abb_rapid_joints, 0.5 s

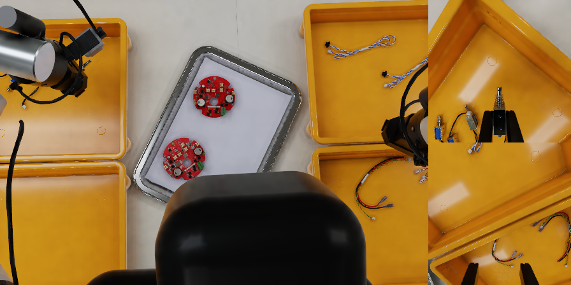R joints -21 -66 10 -111 -63 86 -32, 281 -363 134, -1 0 -100, -47 -88 1, 41. L joints -62 55 -44 -64 71 63 126, 467 278 92, 27 -30 -91, -79 -61 -3, 12. Camera 141 9 1105, 16 -1 -99, -4 -100 0
T_ROB_R: MoveAbsJ [-20.7,-66.2,9.9,-111.2,-63.4,85.6,-32.1], vmax, fine, tool0;
T_ROB_R: g_MoveTo 41.4;
T_ROB_L: MoveAbsJ [-61.5,55.2,-43.7,-63.5,71.0,62.7,125.8], vmax, fine, tool0;
T_ROB_L: g_MoveTo 12.0;

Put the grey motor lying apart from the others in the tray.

T_ROB_R: g_MoveTo 42.0;
T_ROB_L: MoveAbsJ [-61.4,53.0,-48.0,-89.0,58.8,70.1,97.8], vmax, fine, tool0;
T_ROB_L: g_MoveTo 0.0;
